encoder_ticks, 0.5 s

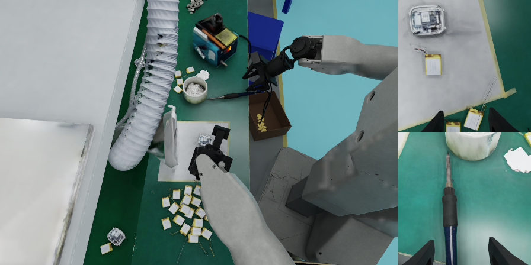R joints 18 -23 12 119 -2 -46 22, 448 -128 59, 60 43 -68, 59 -81 1, 49. L joints 3 49 -23 -116 -25 42 79, 422 215 94, 5 -30 -95, -99 -15 0, 39. Camera 353 433 807, 19 -37 -91, -89 -46 0
2251,1790,2188,3397,2030,1526,2295,49,2087,2602,1781,725,1763,2528,2951,39

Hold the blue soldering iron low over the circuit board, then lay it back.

2217,1762,2224,3378,2020,1508,2317,50,2078,2596,1794,726,1756,2521,2958,41
